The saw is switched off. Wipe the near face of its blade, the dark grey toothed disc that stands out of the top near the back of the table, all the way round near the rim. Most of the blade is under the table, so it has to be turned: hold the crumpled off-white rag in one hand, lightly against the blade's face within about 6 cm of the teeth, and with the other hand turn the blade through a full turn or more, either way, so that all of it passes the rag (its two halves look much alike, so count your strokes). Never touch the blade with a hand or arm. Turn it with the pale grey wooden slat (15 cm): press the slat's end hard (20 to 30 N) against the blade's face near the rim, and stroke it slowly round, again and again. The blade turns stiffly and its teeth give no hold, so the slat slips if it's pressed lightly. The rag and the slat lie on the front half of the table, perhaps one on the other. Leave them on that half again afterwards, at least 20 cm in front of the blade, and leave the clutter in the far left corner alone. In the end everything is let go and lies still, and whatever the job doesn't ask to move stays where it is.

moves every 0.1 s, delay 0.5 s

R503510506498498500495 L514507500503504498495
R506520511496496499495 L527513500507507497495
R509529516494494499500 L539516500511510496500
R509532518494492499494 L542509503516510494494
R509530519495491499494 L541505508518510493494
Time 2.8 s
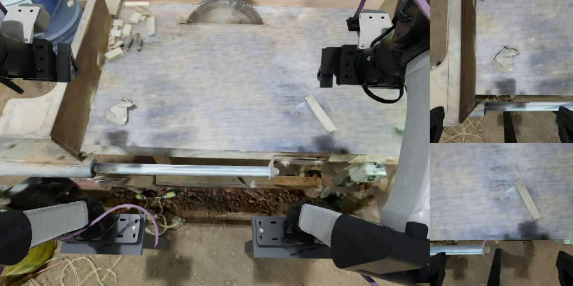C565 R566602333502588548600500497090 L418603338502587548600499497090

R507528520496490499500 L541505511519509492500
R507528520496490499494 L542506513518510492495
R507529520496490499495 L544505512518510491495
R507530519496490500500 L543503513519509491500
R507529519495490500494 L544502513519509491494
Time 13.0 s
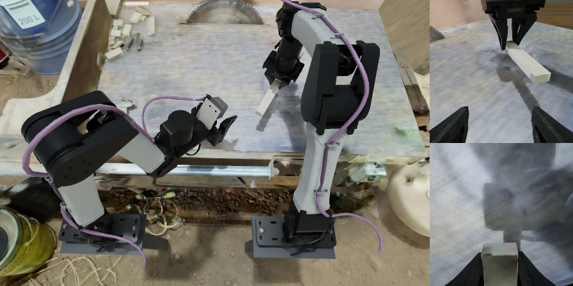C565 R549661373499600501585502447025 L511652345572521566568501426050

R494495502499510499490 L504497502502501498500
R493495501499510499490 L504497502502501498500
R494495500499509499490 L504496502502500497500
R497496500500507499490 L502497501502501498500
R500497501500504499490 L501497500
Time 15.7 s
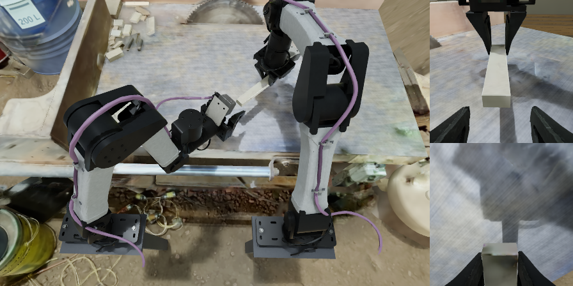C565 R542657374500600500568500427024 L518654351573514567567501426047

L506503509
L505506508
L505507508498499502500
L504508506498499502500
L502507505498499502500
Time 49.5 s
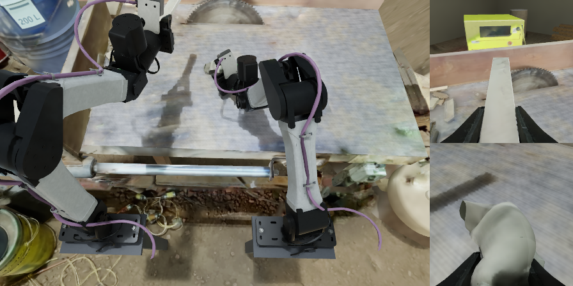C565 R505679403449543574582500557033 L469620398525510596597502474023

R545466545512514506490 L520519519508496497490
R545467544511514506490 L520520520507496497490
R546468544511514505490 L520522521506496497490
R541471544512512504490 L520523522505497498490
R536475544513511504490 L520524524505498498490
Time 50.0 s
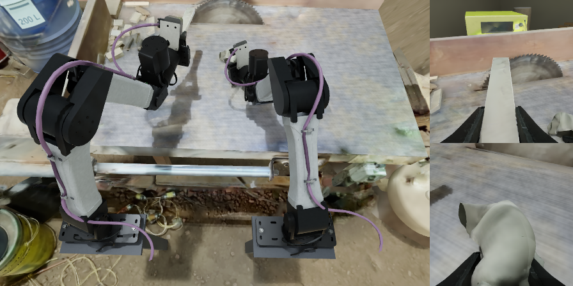C565 R518679415460538583590499544033 L476636402522510597597503477023

R500500500500500500490 L500500500500500500490
R500500500500500500490 L500500500500500500490
R498498490 L500494496
R497501493497498499490 L504487503
R497502493497497499490 L503489502
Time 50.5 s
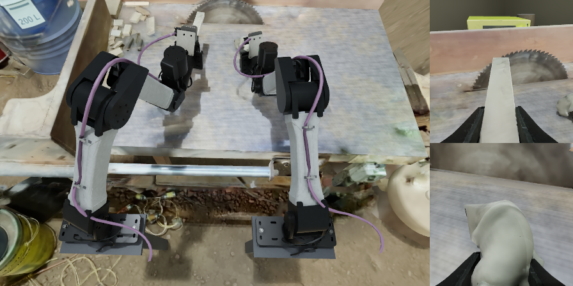C565 R530678427472531591596500529033 L484648411519504598598502480023

R496502494496496500490 L503491501
R496503494495496500490 L503492501
R496503494495496500490 L503492501
R498494497495496500490 L506495508
R499485499495496500490 L509500515503500499490
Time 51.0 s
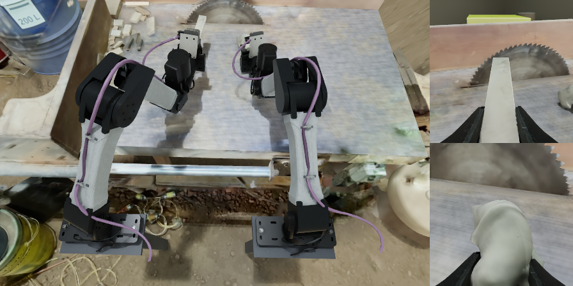C565 R531677429477526594597499524033 L484651411519505598598502481023

R503482506497497500490 L512507520
R507477513 L512523520
R512477521503499501490 L510535519497499502490
R515479527506500502490 L509537519496499502490
R517479531510501503490 L510534520497499502490
R521482531510502503490 L509532520497499502490
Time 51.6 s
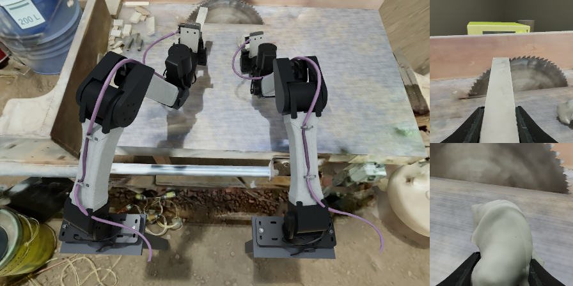C565 R531678428477529593597499524033 L486645415519499598598501481023

R519484521508502503490 L506528513496499502490
R500500500500500500490 L500500500500500500490
R500500500500500500490 L500500500
R499502494
R501502496 L501498500
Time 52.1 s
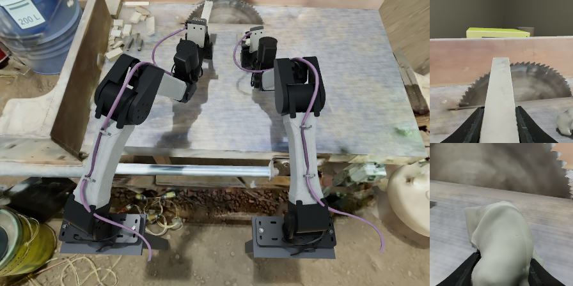C565 R532678435477529593597500525033 L490649423519495598598500481023

R500503496497498500490 L502497500
R500503496496498500490 L502497500
R500494496496498500490 L504505501
R500486496496498500490 L505513503499499501490
R500486496496497500490 L504514503
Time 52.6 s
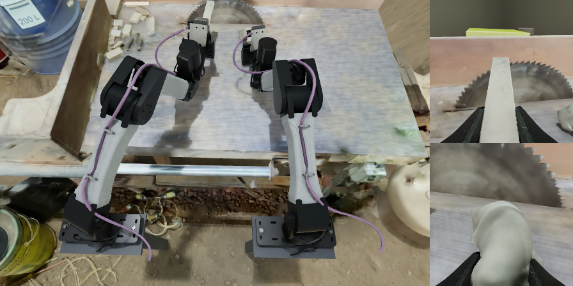C565 R533677437480524595598499521033 L491651426519495598598500481023

R499480498497497500490 L504526502497499502490
R499473500499497500490 L504537501495499503490
R499468500500497501490 L505541500494499503490
R498468501501497501490 L504535500494499503490
R498464502503497501490 L503530500495499503490
R498460504504496501490 L502526500496499503490
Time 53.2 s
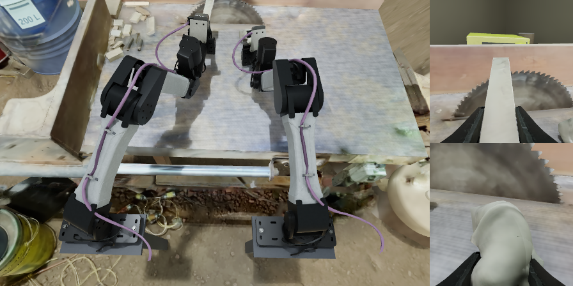C565 R534677436481527594598499520033 L492648427518491598598499482023

R498457504505496501490 L502528501496499503490
R498454505505496502490 L502532500495499503490
R498450505506497502490 L503534500495499503490
R498448506507497502490 L503532499495499504490
R498447507508497502490 L503528499495499503490
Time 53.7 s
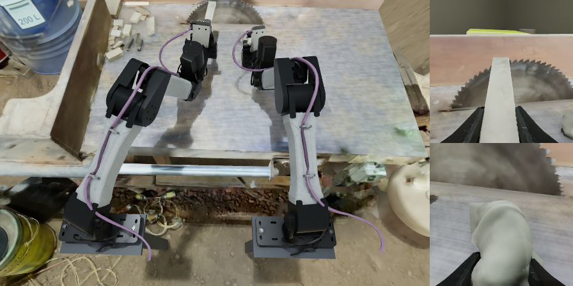C565 R534678434481532593598500520033 L493653428518494598598499482023

R497446508510497502490 L502525498495500503490
R498446508510497503490 L501523498495500503490
R498446508510497503490 L500523498495500503490
R498446508510497503490 L500523498496500503490
R498446508510497503490 L500522498496500503490
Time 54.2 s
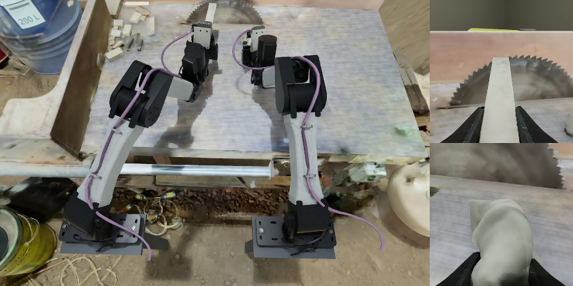C565 R534679434481536591598500520033 L494656428517494598599499483023

R498447509511497502490 L500519499496500503490
R498447510512497502490 L501510499
R499449511512498502490
R499456510511499502490 L501496500
R499469508509499502490 L500496500
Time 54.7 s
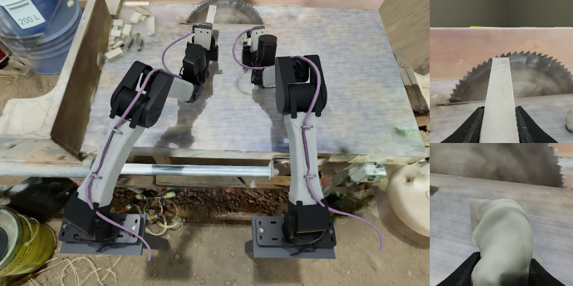C565 R534679433481537591598500520033 L494658428517496598599500483023

R500484506506500501490 L499496500
R501495504503500501490 L499496500
R502498503 L499496500
R502500503 L499496500
R502502502 L499496500
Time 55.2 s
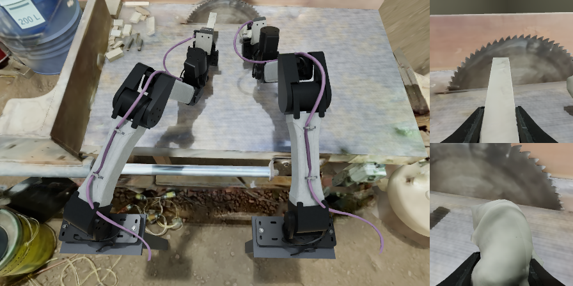C565 R532669434478532592597500523033 L494663428517500598598502483023

R501505500 L499496500
R501507499 L499496500
R500508499 L500497500
R500508499 L500497500
R500508499 L500497500
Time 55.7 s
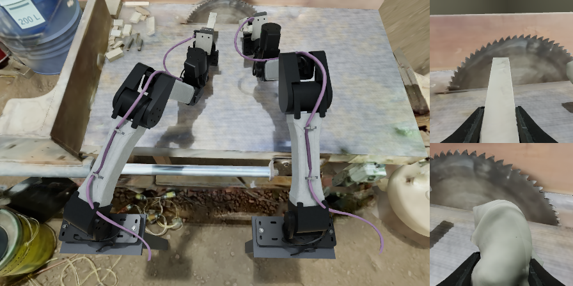C565 R532665436477528593597500524033 L494663428517500599598502483023

R500508499 L500497500
R504511503497502500490 L500497503
R507514508496503499490 L500497507
R511517512494504499490 L501497510
R513521512492505499490 L503497513
R515524511490506499490 L502502514
R515526510490506498490 L501512513
R514528510489506498490 L499521513496500502490
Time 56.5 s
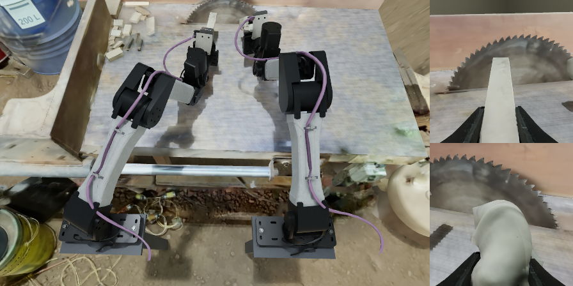C565 R533664437478526594597500523033 L494663428517500599598502483023

R514529510489506498490 L497527513495500502490
R511526505490505499490 L496526510495500502490
R509526503491504499490 L496523510496500502490
R508525502492503499490 L498519509496500502490
R507524504494503499490 L499518509497500501490
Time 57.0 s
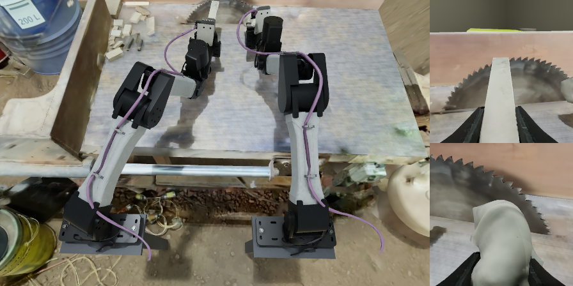C565 R536665443481529594598500519033 L496655431517494598599500483023

R506521502494503499490 L499518507497500501490
R505521501495502499490 L498519507496500501490
R504520501495502499490 L498521507496500502490
R504519503496502499490 L497520508496500502490
R503520503496502499490 L497519508497500501490
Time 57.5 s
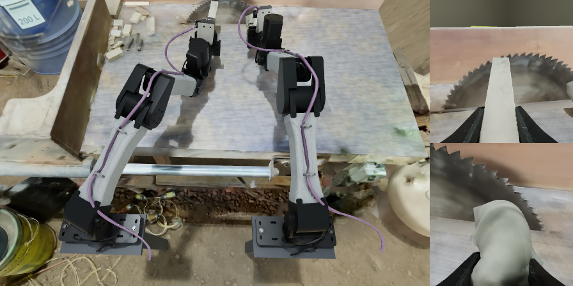C565 R539670447485534593599500516033 L496658434516495599599500484023

R503519501496502499490 L496520507496500501490
R504517499496502499490 L496520506497501501490
R503514498496501499490 L497520504496501501490
R503512498496501499490 L497519504497501501490
R503511498497501499490 L498518503497501501490
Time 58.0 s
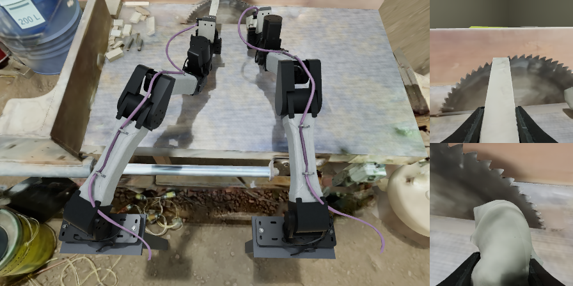C565 R540673449486535592599501515033 L496657436516495599599500484023

R503512498497501499490 L499518503497501501490
R502511498497501499490 L499517502497501501490
R502509498497501499490 L499512501
R501505499 L500504501
L501497500
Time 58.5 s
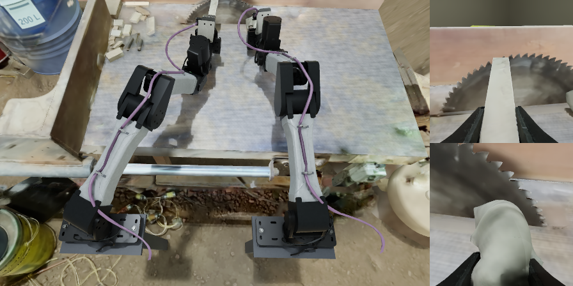C565 R540674449486536592599501515033 L496658437516496599599501484023

R500498501 L501495500
R500498501 L501496500
L501496500
L501496500
L501496500
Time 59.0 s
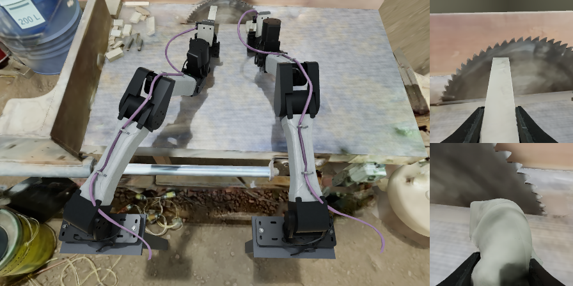C565 R540678448487539591599500514033 L495664438516500599599502484023

L500497500
L500497500
L500497500
L500497500
L501497500
L500497500
L500497500
L500498500
L500498500
R500498502 L500498501
R500496504 L500498503
R500494505 L500498505
R500494505 L500501506
R500498503 L500504505
L499503505
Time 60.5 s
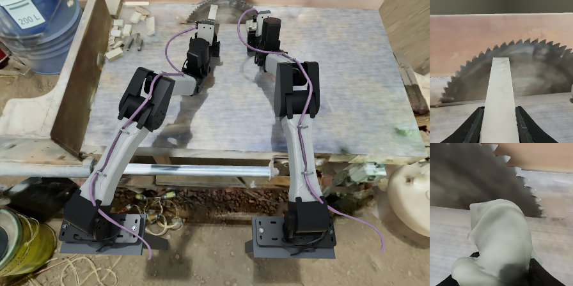C565 R540677449487539591599500514033 L495663438516499599599501484023

R501504499 L498503505
R501505499 L498503505
R500503499 L498503505
L498503505
L498503505
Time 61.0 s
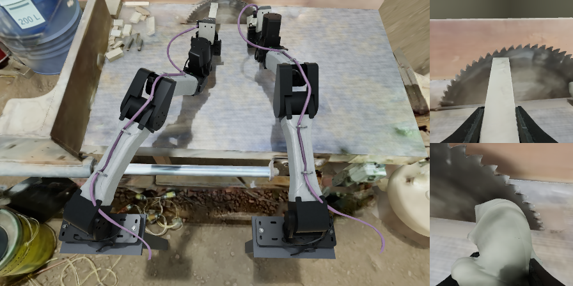C565 R540674451487538592599500514033 L496662438515497599599501485023

L498503505
L498503505
L498503505
L498503504
L498503505
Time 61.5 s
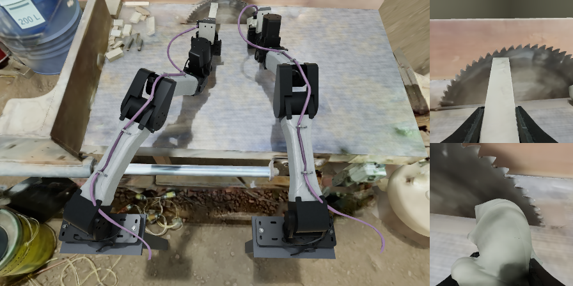C565 R541675451487539591599500514033 L496662438515497599599501485023

L498503505
L498503505
L498503505
L498503505
L498503505
R500499503 L498503505
R499498505501500501490 L498503504
R499498507 L498503505
R499500508501500501490 L498503505
R499504505 L498503505
R499506501 L498503505
R500507499 L498503504
R500505499 L498503505
R499505499 L498503505
R500504499 L498503504
R500504499 L498503504
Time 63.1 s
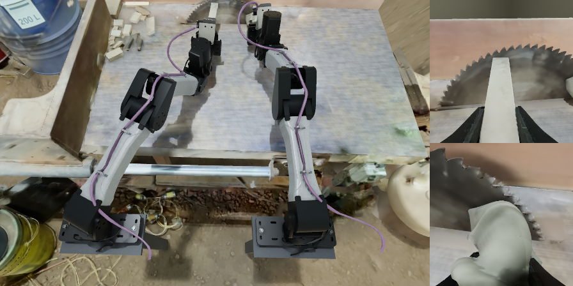C565 R540673454487536592599500514033 L496662438515497599599501485023

R500503500 L498503505
R500503500 L498503505
R500502500 L498503505
L498503504
R500497501 L498503505
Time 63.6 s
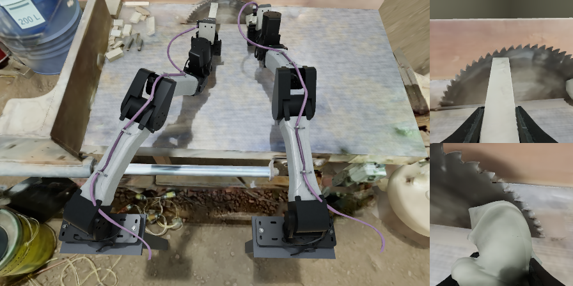C565 R540674453487537592599500514033 L496662438515497599599501485023

R500497501 L498503505
R500497501 L498503505
R500498500 L498503505
L498503505
L498503505
